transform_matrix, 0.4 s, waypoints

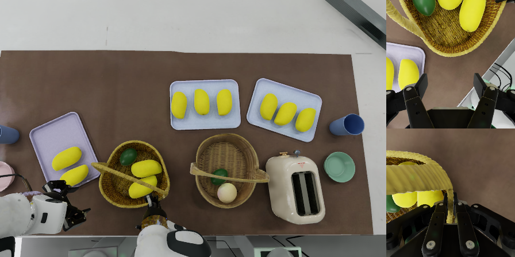R 313 116 74, 31 13 -94, -87 -36 -33, 11. L 333 331 182, -4 -15 -99, -80 -59 12, 76. Camera 454 -4 851, 16 -2 -99, 0 -100 2
right matrix: 0.387 -0.870 0.306 0.313 -0.922 -0.363 0.132 0.116 -0.003 -0.334 -0.943 0.074; gripper: 0.011
left matrix: 0.603 -0.797 -0.043 0.333 -0.792 -0.591 -0.150 0.331 0.094 0.124 -0.988 0.182; gripper: 0.076

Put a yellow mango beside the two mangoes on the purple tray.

right matrix: 0.388 -0.869 0.306 0.314 -0.922 -0.365 0.132 0.116 -0.003 -0.333 -0.943 0.074; gripper: 0.000
left matrix: 0.607 -0.793 0.043 0.321 -0.704 -0.563 -0.433 0.237 0.368 0.232 -0.900 0.129
